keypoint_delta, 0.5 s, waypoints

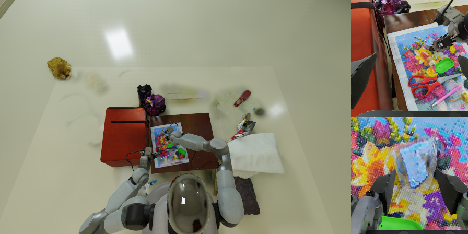R -53 1420 505, -22 91 35, 85 0 53, 48. L -169 1202 344, 11 59 80, 99 0 -14, 92. Camera 1445, 1 90 44, 100 -1 0

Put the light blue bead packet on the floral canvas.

R498513502531499520469499483
